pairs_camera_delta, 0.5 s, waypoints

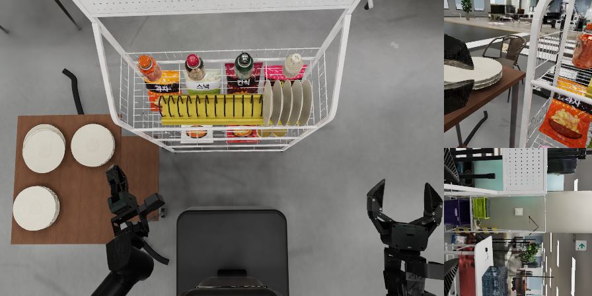R 426 61 715, 9 -99 10, 100 8 -5, 94. L -363 69 1048, -37 -77 51, 32 41 85, 14. Camera 1097, -4 -10 -99

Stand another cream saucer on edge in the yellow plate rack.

R: position x=+0 y=+0 z=+0 | L: position x=-42 y=+17 z=-11 rotation rx=-2.0 ry=-6.4 rz=-2.0 grip=+1
